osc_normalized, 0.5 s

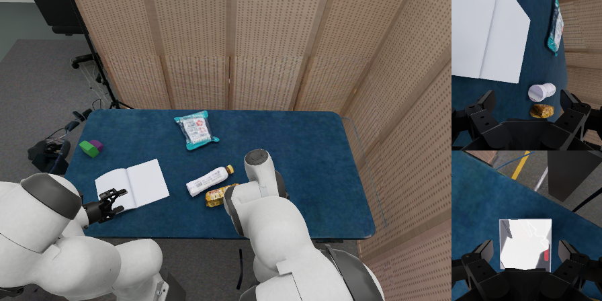R 279 -213 134, -4 -25 -97, -51 84 -20, 85. L 286 355 129, 63 -61 -49, 37 -32 87, 85. Camera -140 -45 1110, 57 1 -82, 3 -100 1

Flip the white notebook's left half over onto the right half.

[0.000, 0.000, 0.000, 0.001, 0.000, 0.000, -1.00, 0.005, 0.026, -0.202, -0.203, 0.095, 0.353, -1.00]
